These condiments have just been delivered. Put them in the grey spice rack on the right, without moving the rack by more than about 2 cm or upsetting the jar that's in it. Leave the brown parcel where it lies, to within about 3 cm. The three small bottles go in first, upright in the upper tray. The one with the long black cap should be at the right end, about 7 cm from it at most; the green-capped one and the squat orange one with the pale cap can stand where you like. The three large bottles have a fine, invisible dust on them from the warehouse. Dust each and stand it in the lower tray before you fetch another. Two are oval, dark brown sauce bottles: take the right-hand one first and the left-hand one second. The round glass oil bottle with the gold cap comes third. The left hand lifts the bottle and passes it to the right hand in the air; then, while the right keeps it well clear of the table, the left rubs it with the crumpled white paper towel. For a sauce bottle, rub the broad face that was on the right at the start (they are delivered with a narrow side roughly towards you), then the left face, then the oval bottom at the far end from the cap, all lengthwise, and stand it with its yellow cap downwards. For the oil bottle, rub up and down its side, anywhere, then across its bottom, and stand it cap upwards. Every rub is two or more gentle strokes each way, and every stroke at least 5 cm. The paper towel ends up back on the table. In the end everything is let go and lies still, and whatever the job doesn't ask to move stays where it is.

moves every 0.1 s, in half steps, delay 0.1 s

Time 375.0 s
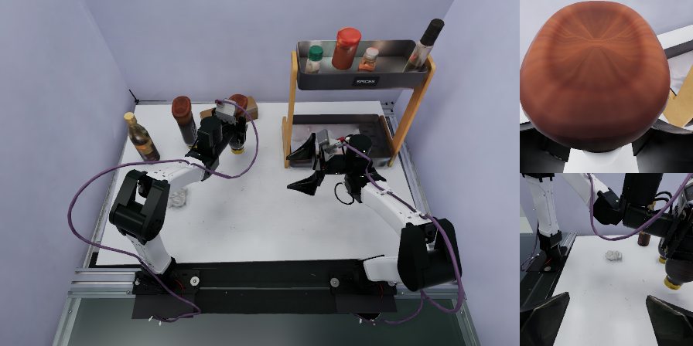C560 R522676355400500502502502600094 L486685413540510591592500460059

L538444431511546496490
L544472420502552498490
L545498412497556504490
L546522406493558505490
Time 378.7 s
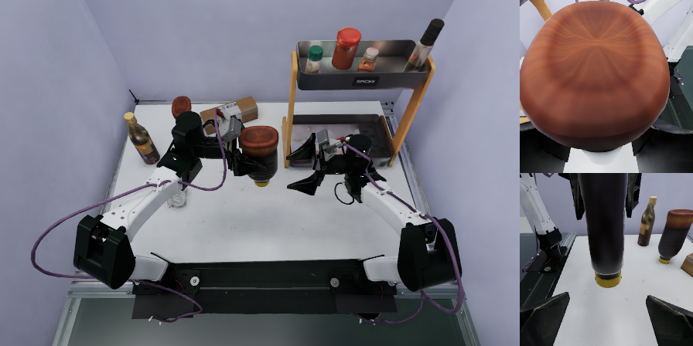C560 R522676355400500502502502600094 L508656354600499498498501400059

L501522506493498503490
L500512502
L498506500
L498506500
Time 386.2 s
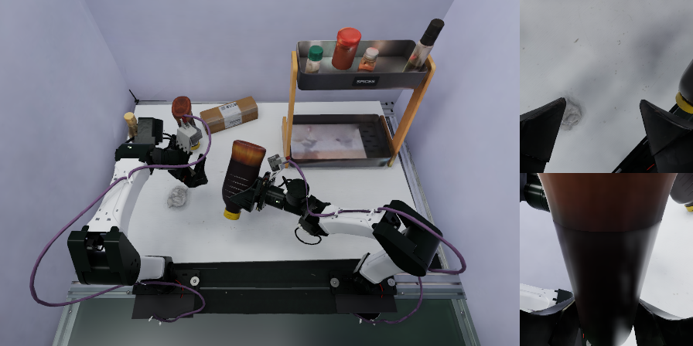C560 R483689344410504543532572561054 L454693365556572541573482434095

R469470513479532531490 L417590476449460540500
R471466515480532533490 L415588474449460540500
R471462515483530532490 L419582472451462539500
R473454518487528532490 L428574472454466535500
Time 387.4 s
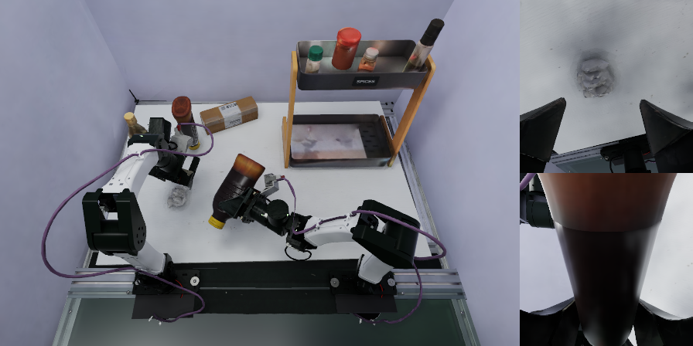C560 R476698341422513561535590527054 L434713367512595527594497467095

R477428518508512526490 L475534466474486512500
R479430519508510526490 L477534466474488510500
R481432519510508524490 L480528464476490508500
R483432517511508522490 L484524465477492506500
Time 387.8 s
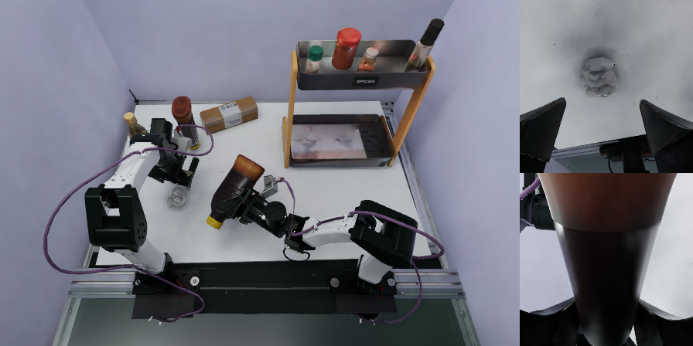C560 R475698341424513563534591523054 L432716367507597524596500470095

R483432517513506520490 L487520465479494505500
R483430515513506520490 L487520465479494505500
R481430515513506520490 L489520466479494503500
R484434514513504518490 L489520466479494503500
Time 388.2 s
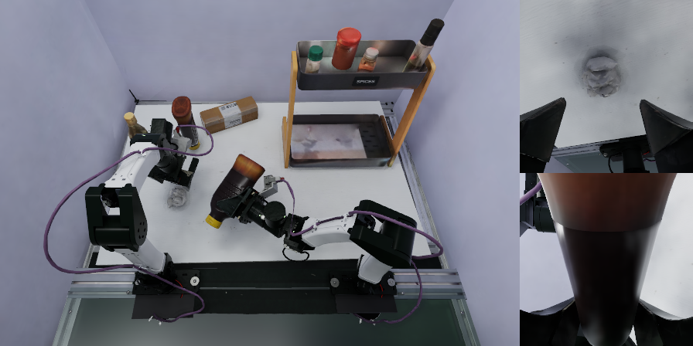C560 R474697341424511564533592523054 L431716367506597524596501471095

R490450509512504516490 L491518468479494503500
R497474506509502510490 L494512473484496501500
R502494502 L497504479490498500500
R500506500 L500498490
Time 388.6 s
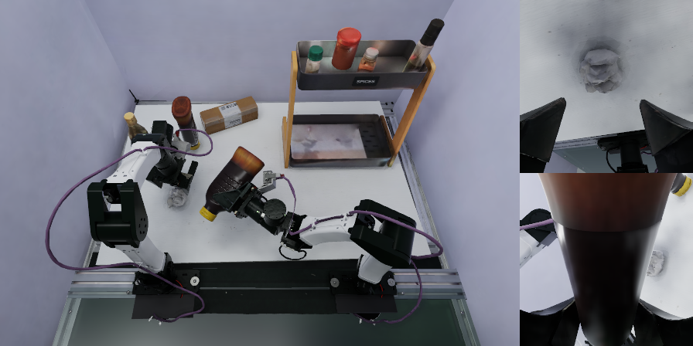C560 R473688343425501567525593527054 L430719363505599515596500474095

R500510498 L498498498
R501510496
R501508496 L499498504
R501506496 L501498504
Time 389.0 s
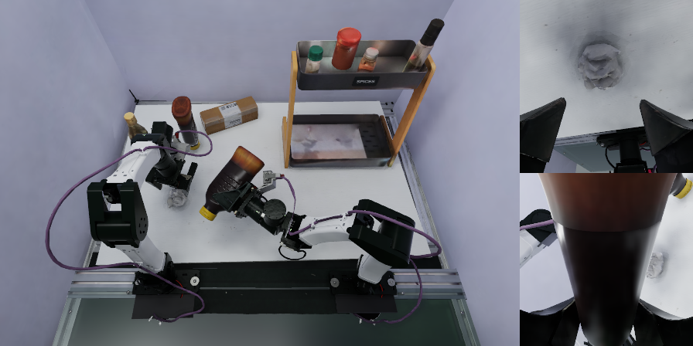C560 R473689343425501567525593528054 L430719362505599514597499474095

R501506496 L501498504
R501506496 L501498504
R501506496 L501498504
R501506496 L502498502
R501506496
R502506498
R502506498
R502506498
R502506500
R502506500 L499520504502498500500
R502506500 L497540504502494500500
R502506500 L498540502
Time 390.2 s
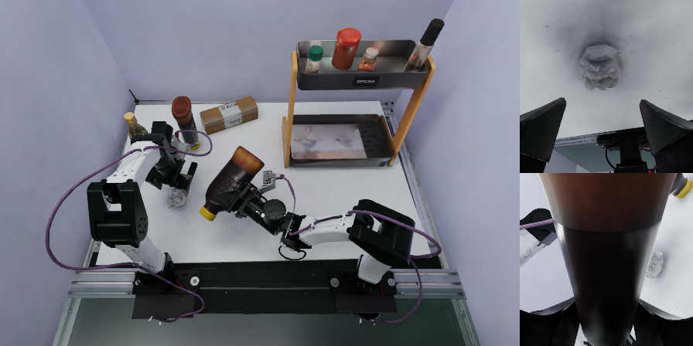C560 R472689343425501567525593528054 L430719364505599517597500474095

R502506500 L497552493498494500500
R502506500 L497554491496494501500
R502506500 L497558491496496501500
R502506500 L498556489494496501500
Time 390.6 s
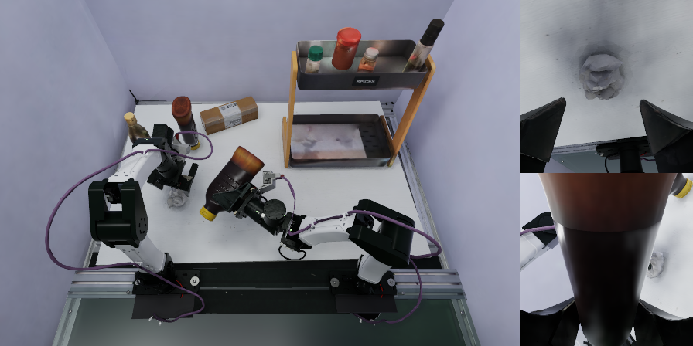C560 R473689343425501567526593528054 L430723364505598518597500475095

L496552489494496501500
L496544489494496501500
L496542489492496501500
L496542487492496501500
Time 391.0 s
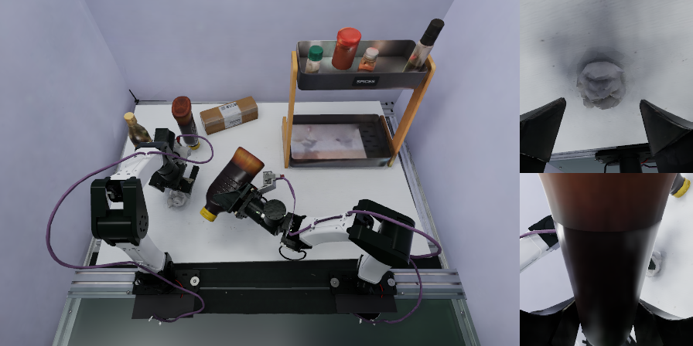C560 R473690343425502567526593527054 L430727365505598519597500476095

L496544485492496501500
L497546481492496501500
L497540481492496501500
L497534483492498501500
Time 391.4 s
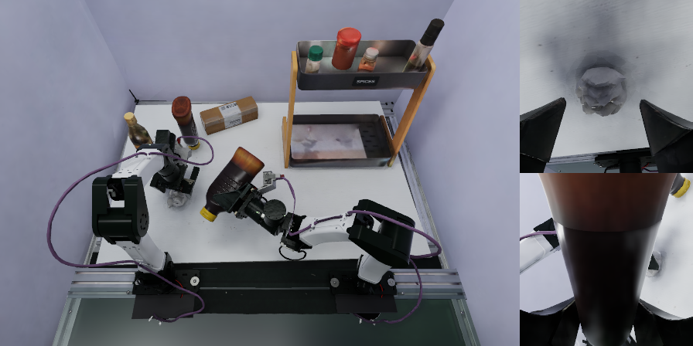C560 R473690343425502567526593527054 L430730365505598519597500476095

L497528483492498501500
L497526483492498501500
L495526481490498500500
L495528481490498500500
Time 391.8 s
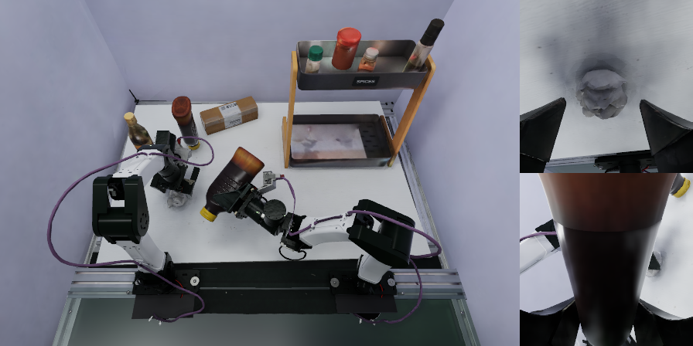C560 R473690343425502566526593527054 L430730365504598520597500476095

L497524481490498500500
L498516486494498501500
L501504496
hold
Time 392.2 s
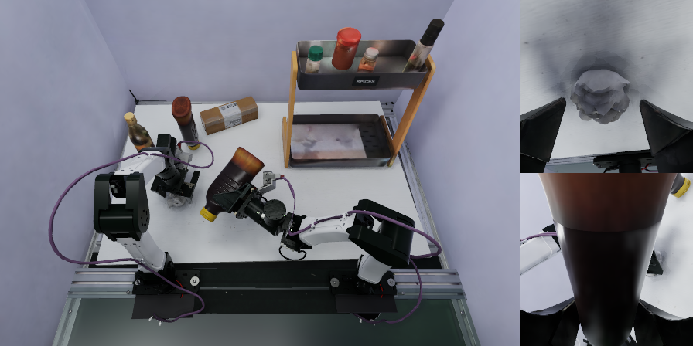C560 R473690343425502566526593527054 L429733363504599515597499477095

hold
hold
hold
L500498502500500500460
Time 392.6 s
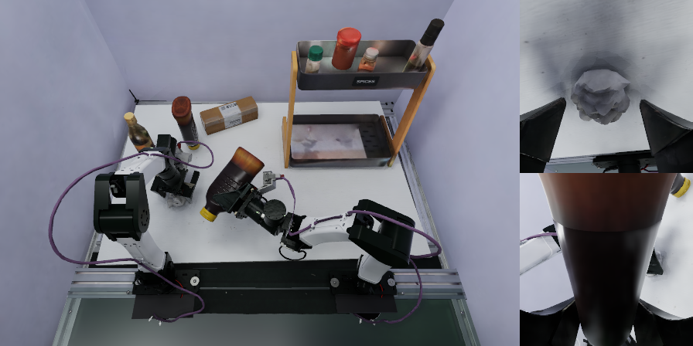C560 R473690343425502566526593527054 L429734363504599515597500477095

L500498502500500500460
L502498502500500500460
L502498502500502500460
L500498502500502500460
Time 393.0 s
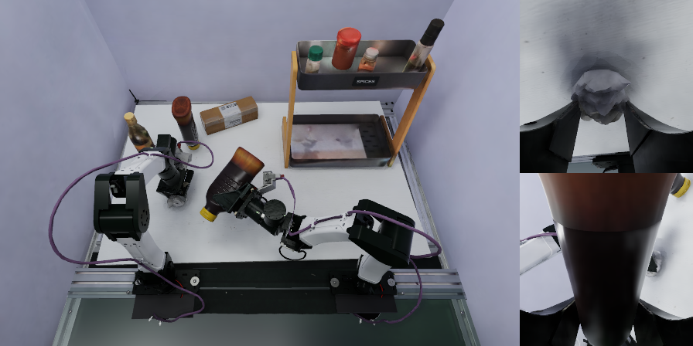C560 R473690343425502566526593527054 L429734363504599515597500478051

L502498502500502500460
L502498502500502500460
L502498500500502500460
L500472502
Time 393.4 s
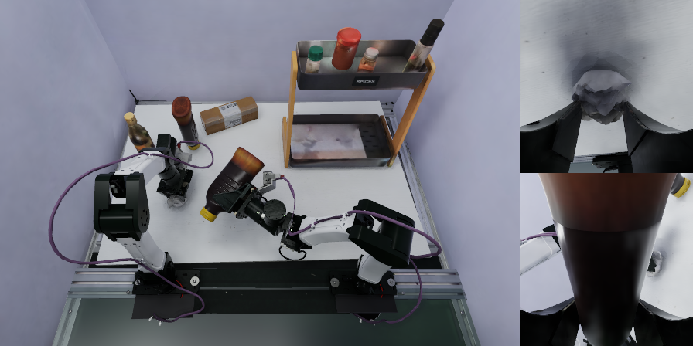C560 R473690343425502566526593527054 L429734363504599515597500478049

L500448502
L513408496504504499490
L528380490509510495490
L545356475511516494490
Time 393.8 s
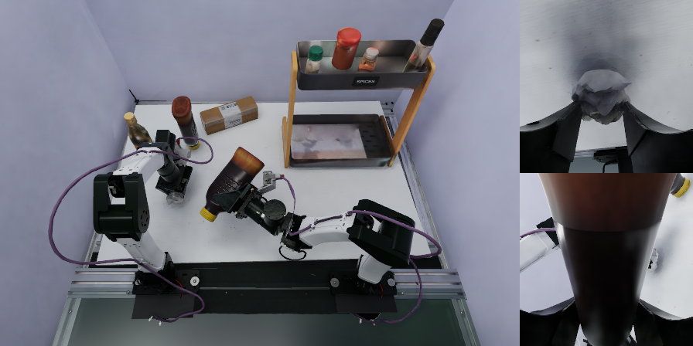C560 R473690343425502566526593527054 L429726364504599516597500477049

L560342469513520492490
L571346461514526488490
L575354454512526486490
L578360446511528486490
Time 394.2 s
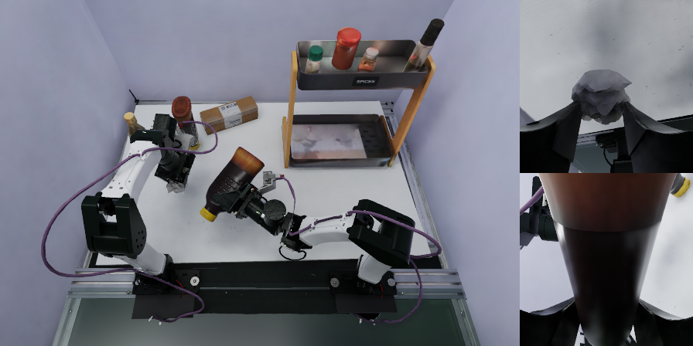C560 R473690343425502566526593527054 L438702363508596527594501467049

L580362444511528486490
L588366444512530486490
L591370442514530486490
L599384439512528486490
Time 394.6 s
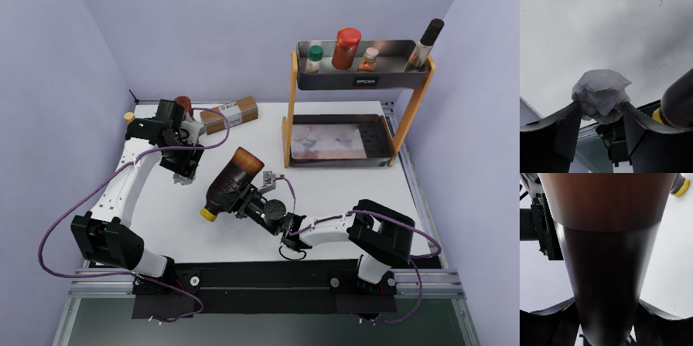C560 R473690343425502566526593527054 L449684360516593533589501454049

L605396438512526486490
L601428442511522486490
L593454451508516489490
L571476463507510493490
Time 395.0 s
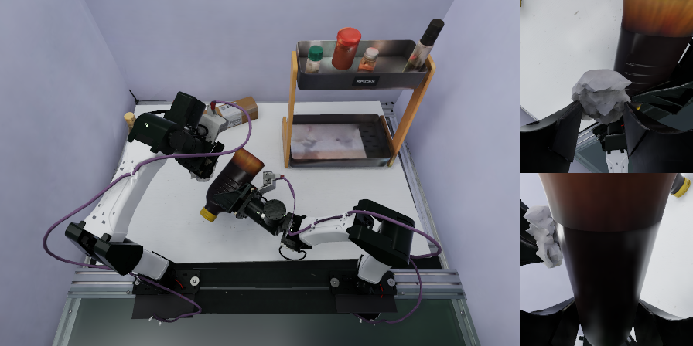C560 R473690343425502566526593527054 L468669351529589536578499438049

L563490476509506493490
L557502487509504493490
L553508497511502494490
L540510503509500493490
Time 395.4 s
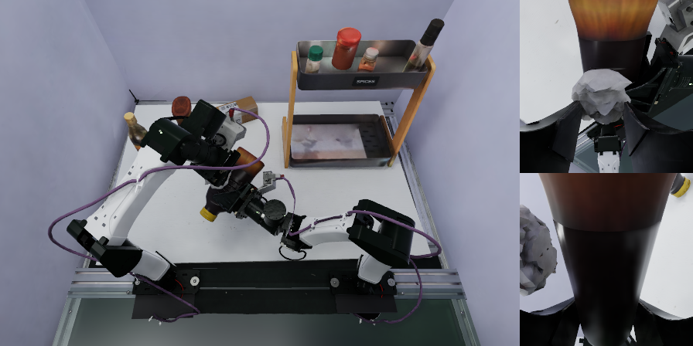C560 R473690343425502566526593527054 L477670347532588535575499433049

L527514509509498493490
L518516515509498493490
L516520515507498495490
L514512512509498493490
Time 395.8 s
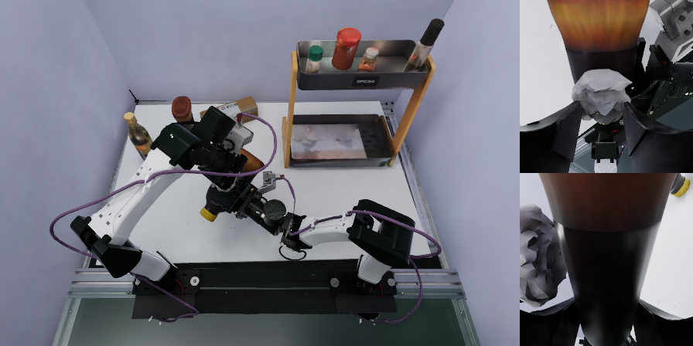C560 R473690343425502566526593527054 L480674347532588535575500434049

L514506512509500493490
L514508511509500493490
L514508511509500493490
R500494500 L514510512509500493490
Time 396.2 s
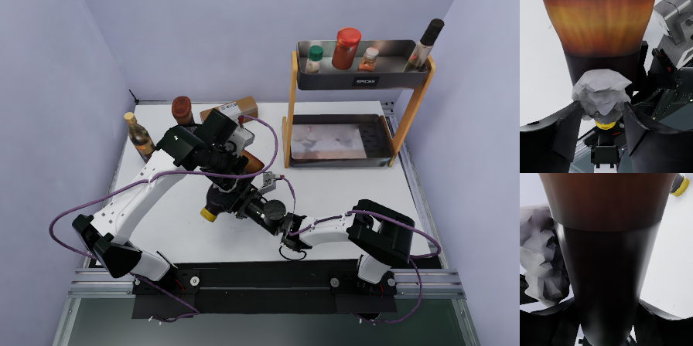C560 R473691343425503566527593526054 L480676348532588536575500434049

R500490500 L514506511507500493490
R498488500 L513502510507500493490
R498484500 L513500508507500495490
R498484498 L513500508507500495490
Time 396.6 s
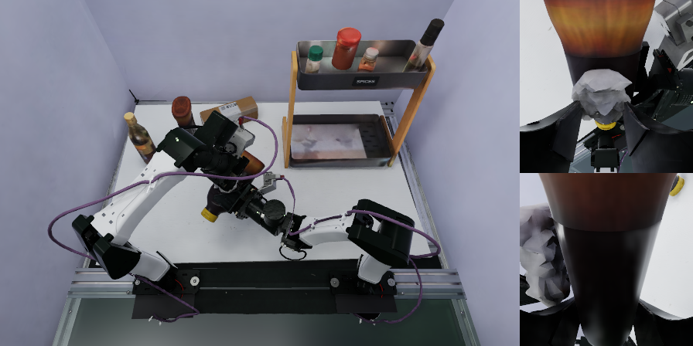C560 R473691343426504567528593526054 L480677349532588536575500434049

R498484498 L513500508507500495490
R498484498 L513500508507500495490
R498484498 L511500508505500495490
R496486497 L509498506505500495490
R497486495 L509500506
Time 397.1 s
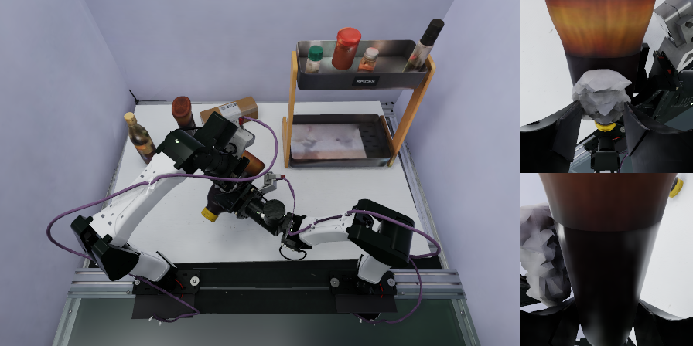C560 R473691344426504567528592525054 L481677349533586538575501434049

R497486495 L507498505
R497486495 L505498505
R495486495 L504500503
R497486495
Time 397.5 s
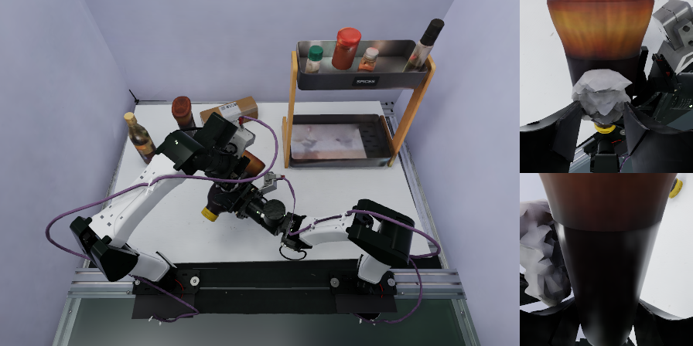C560 R473691344426504568528592525054 L482677350534585540575501434049

R497486495
R497486495
R497486495 L498502498
R497486495 L498502498
R497486495 L498502498
R497486495 L498502498
R497486495 L498502498
R497486495 L498502498
R497486495 L512490514
R496486497 L527478531
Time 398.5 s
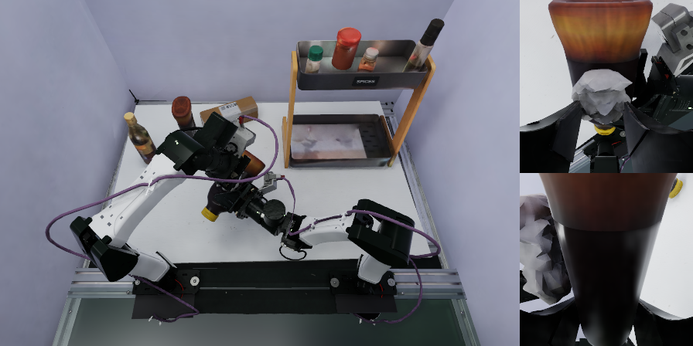C560 R473692344426504567528592526054 L482677350534585540575501434049

R496486497 L544466550
R496486497 L556462564
R496486497 L544470550
R496488497 L541472547
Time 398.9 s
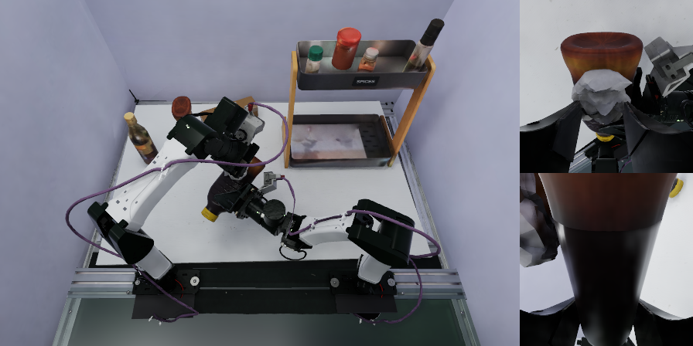C560 R473692344426504567528592526054 L489672358534585540575501434049

R498488498 L541474545
R498488500 L533478536
R500488502 L521488522
R500488502 L486510484
